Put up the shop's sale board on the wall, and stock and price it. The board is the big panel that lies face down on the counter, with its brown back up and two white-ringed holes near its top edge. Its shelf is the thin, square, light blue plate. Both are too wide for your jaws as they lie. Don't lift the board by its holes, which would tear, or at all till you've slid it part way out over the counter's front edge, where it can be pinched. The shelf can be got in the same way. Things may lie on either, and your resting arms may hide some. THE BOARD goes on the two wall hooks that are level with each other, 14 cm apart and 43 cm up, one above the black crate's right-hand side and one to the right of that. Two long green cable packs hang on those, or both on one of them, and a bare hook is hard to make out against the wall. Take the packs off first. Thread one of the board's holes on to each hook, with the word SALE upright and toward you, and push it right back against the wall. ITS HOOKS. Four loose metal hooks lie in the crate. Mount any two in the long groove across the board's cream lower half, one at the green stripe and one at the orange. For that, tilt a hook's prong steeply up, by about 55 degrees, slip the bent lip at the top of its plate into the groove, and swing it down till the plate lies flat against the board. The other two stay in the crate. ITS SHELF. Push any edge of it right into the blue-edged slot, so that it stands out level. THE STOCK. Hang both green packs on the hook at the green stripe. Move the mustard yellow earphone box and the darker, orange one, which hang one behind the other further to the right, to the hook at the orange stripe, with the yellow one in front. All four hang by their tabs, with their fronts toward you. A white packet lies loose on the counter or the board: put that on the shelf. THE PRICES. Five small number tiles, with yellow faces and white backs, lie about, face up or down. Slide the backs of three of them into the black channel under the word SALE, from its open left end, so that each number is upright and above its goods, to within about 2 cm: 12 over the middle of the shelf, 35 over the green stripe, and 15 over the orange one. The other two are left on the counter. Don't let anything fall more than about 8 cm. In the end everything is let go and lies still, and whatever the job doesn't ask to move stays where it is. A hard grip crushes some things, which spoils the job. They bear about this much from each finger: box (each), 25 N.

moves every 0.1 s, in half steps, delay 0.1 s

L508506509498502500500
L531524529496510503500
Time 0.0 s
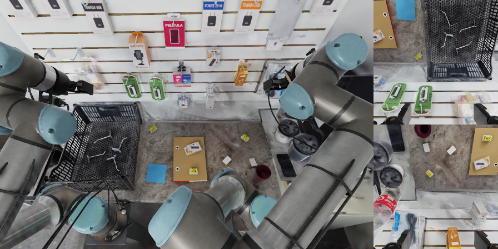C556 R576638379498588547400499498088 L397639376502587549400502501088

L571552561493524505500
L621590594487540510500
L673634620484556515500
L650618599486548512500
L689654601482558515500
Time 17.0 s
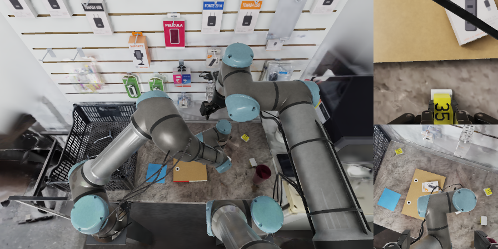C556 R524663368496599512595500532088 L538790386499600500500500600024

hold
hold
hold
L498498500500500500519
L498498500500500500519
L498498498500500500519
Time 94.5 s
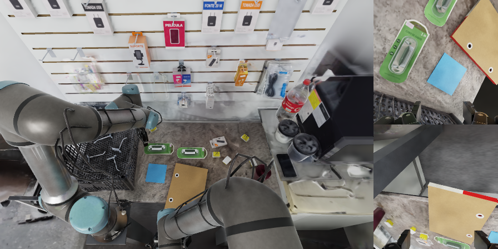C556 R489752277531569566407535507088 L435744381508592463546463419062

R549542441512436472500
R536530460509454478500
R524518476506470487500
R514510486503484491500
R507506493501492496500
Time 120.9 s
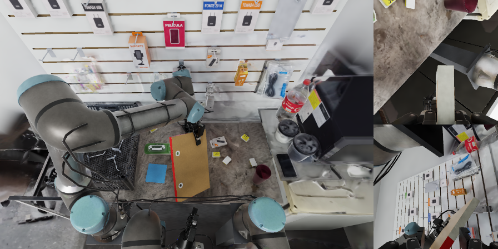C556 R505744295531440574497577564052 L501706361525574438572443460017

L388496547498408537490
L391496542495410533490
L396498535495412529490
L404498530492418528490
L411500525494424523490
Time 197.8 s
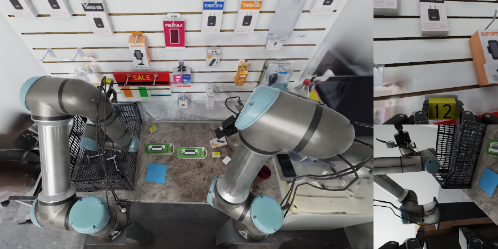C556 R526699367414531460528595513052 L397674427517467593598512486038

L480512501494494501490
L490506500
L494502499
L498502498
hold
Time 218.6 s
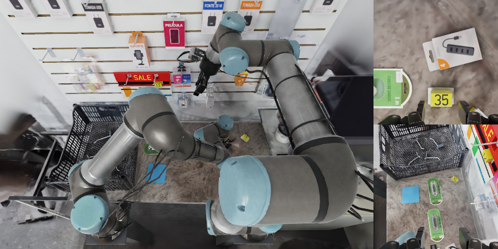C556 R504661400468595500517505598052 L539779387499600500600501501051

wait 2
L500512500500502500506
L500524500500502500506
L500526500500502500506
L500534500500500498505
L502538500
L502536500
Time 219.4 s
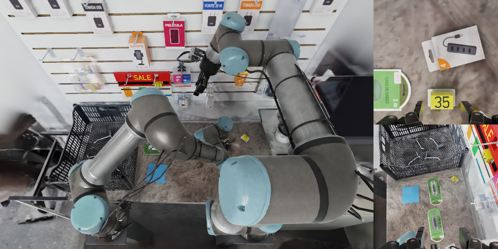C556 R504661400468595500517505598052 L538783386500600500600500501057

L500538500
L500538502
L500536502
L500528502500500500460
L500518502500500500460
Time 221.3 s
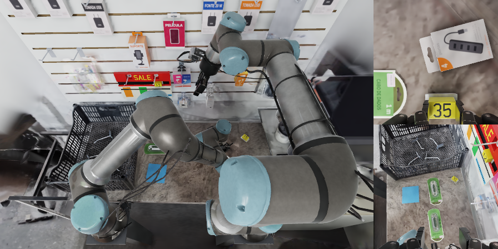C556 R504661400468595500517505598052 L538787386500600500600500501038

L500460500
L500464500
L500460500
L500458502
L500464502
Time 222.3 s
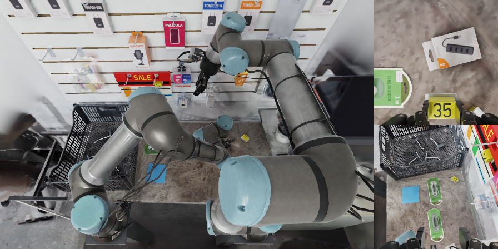C556 R504661400468595500517505598052 L538779386500600500600500501038

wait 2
L497498505
L486494514504500497490
L468486529509502492490
L445478549514502488490
L420466568521502482490
L392454582527502479490
L365440591533500476490
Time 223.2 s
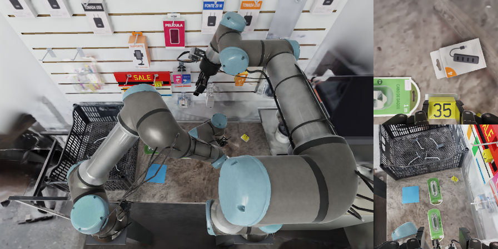C556 R504661400468595500517505598052 L533776391505600505600495500038

L339426595538500474490
L317412595544498473490
L293398588550498474490
L275386577553496475490
L323408555542496483490
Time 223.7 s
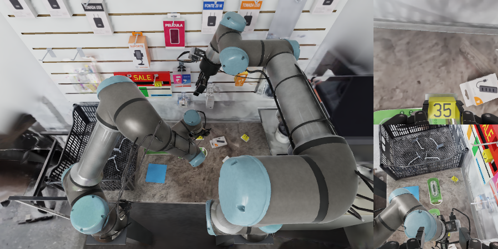C556 R504661400468595500517505598052 L505763407519594527598481497038

L312400543544496485490
L302392528546494486490
L282380517551492488490
L268370503553490489490
L319398497541492493490
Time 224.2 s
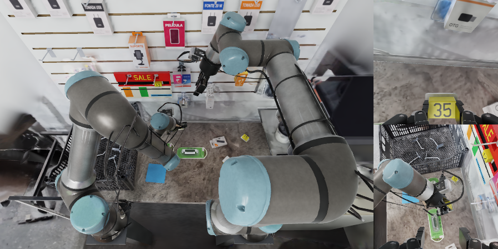C556 R504661400468595500517505598052 L479749412525584547597474495038

L323396486540490496490
L330400477538490498490
L333398468536488498490
L342404463534488499490
L364418463528490499490
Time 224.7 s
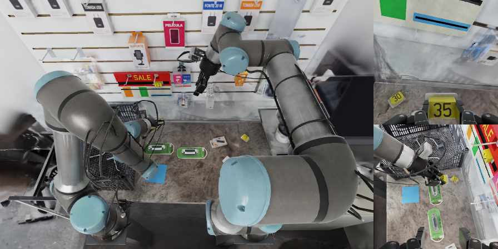C556 R504661400468595500517505598052 L451733410524572565596473494038

L398438470522492500490
L434460480514496500490
L462476488508498501490
L479488495
L489494498
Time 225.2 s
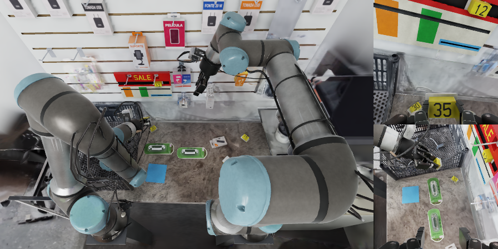C556 R504661400468595500517505598052 L437724406522564574596473495038

L496498499
hold
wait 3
L488496512504498499490
L452482540514498498490
L397464576530496499490
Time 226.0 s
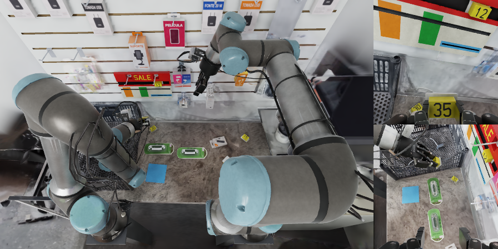C556 R504661400468595500517505598052 L436723406522563574596474495038

L334446600547496503490
L282434606558494511490
L315446581548494510490
L309448561549492516490
L344460537539492516490
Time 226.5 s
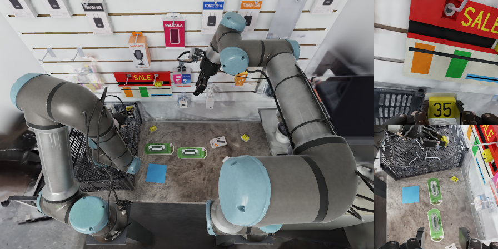C556 R504661400468595500517505598052 L411715420518544588597478491038

L388472522529494514490
L427482512518496509490
L461492506509498507490
L480496503
L492500501
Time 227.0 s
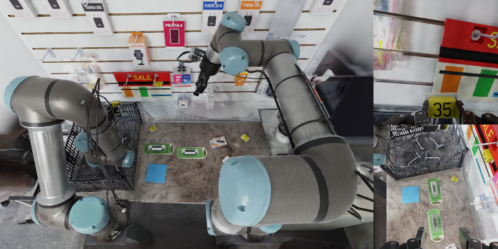C556 R504661400468595500517505598052 L397712423514534593598484491038

hold
hold
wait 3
L497492519506498501490
L487470559522494509490
L473444606541486516490
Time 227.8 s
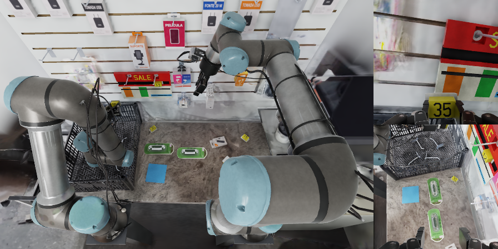C556 R504661400468595500517505598052 L396712423513533593599485491038

L460422638556480523490
L455414645563476524490
L459424622556478521490
L471446584541482514490
L482466550526488508490
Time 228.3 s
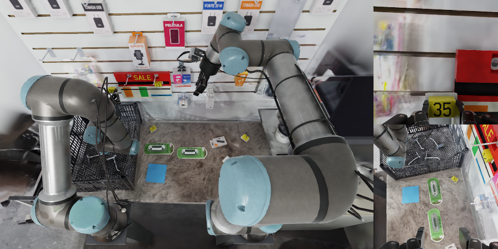C556 R504661400468595500517505598052 L391701442502509600600497498038

L492482524513494504490
L496492511507498503490
L499496504
hold
hold
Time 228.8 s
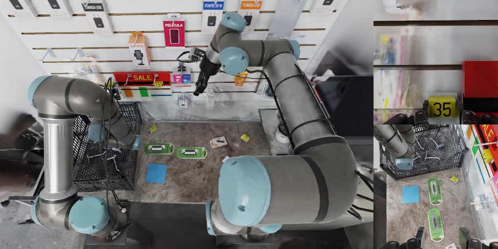C556 R504661400468595500517505598052 L389698446498500600600500502038

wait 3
L504502499
L506504501
L511502502
L511502502
L511502502
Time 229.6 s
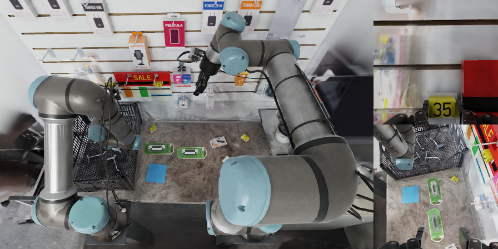C556 R504661400468595500517505598052 L390698446498501600600500502038

L511502502
L511502502
L511500502
L511500502
L508500501
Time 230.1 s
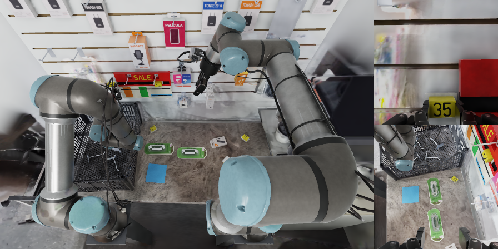C556 R504661400468595500517505598052 L391699446498501600600500502038

L508500501
L509500503
L509500503
L509500503
L509500503
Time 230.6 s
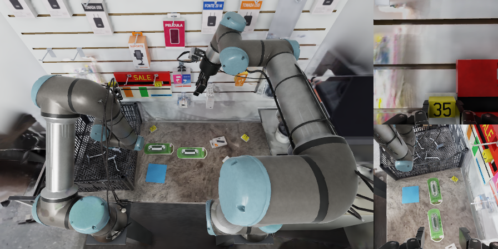C556 R504661400468595500517505598052 L392699447498501600600500502038

L508500501
L508500501
L508500501
L510500500
L508500501
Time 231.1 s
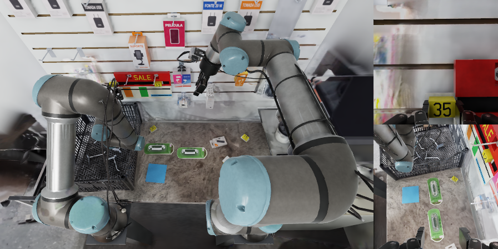C556 R504661400468595500517505598052 L393699447498501600600500502038

L506500501
L504500499
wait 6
L512500500
L524500500
L529500501
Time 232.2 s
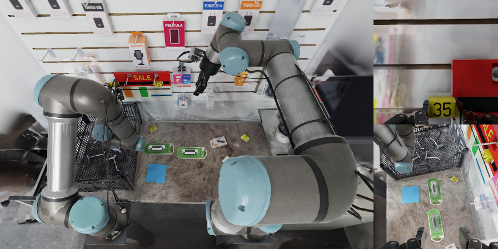C556 R504661400468595500517505598052 L394699447498500600600500502038

L535500500
L539500502
L536498500
L541498501
L543498501
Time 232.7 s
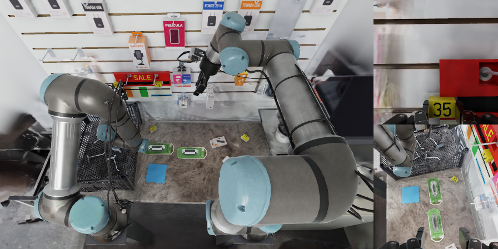C556 R504661400468595500517505598052 L399699447498501600600500502038

L540498500
L543498501500500500514
L543498501500500500513
L545498501500500500513
L538498500500500500513
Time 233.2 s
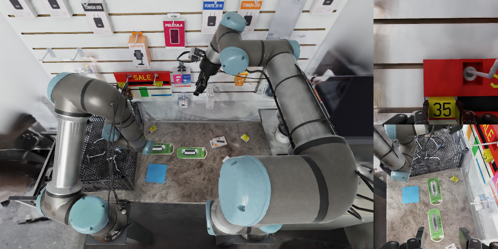C556 R504661400468595500517505598052 L406699447498501600600500502040

L538498500500500500510
L541498501
L538496500
L541496501
L543496501
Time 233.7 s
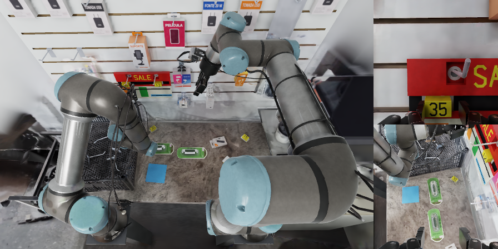C556 R504661400468595500517505598052 L412699447498501600600500502051

L539496502
L541496501
L543496501
L541496501
L543496501
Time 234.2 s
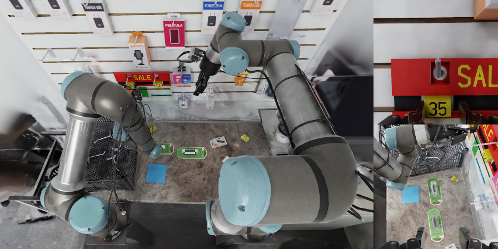C556 R504661400468595500517505598052 L418699447498501600600500502051

L543496501
L539496502
L541496501
L539496502
L539496502
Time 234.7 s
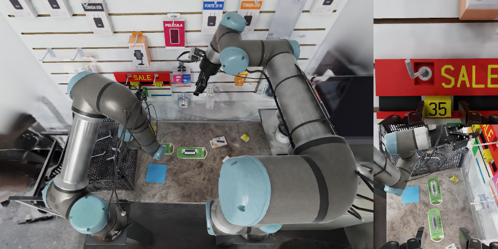C556 R504661400468595500517505598052 L424699447498501600600500502051

L531498501
L529498501
L527498502
L527498502
L527498502
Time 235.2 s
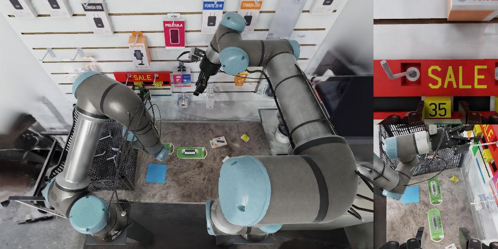C556 R504661400468595500517505598052 L428699447498501600600500502051

L525498502
L516500497
L509500492
L502500489
L498500488
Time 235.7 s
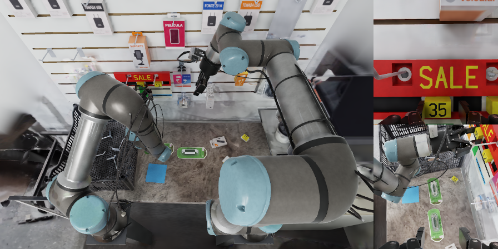C556 R504661400468595500517505598052 L431699447498501600600500502051

L496500490
L496498490
L498498490
L498498490
L498496490
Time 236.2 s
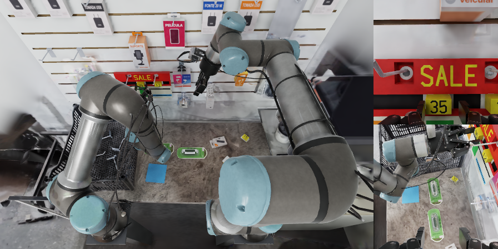C556 R504661400468595500517505598052 L431699445498501600600500502051

L499496492
L499496492
L501496492
L501496492
L501496492
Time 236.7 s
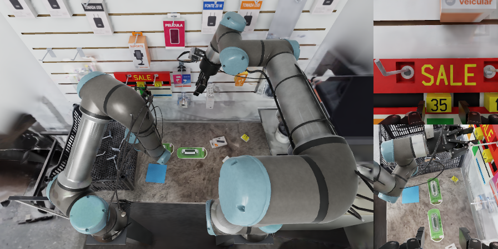C556 R504661400468595500517505598052 L431699444498501600600500502051

L501496492
L499496492
L499496492
L499496492
L499496492
